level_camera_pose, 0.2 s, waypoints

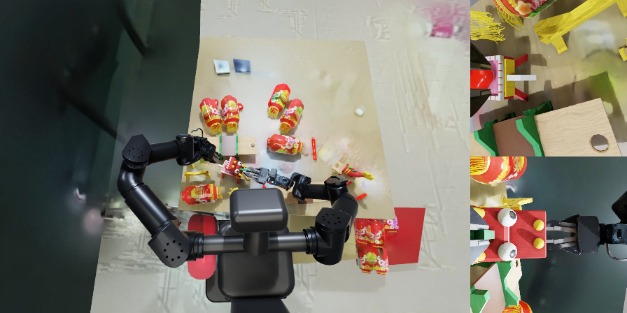R 50 1190 321, -94 8 32, 33 0 95, 10. L -116 1155 380, 32 94 -11, 33 -1 94, 21. Camera 1326, -1 95 32, 100 1 0
R512798330406508532533500595010 L471789345532594489533499594021

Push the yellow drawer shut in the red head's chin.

R512798330406508533533500594000
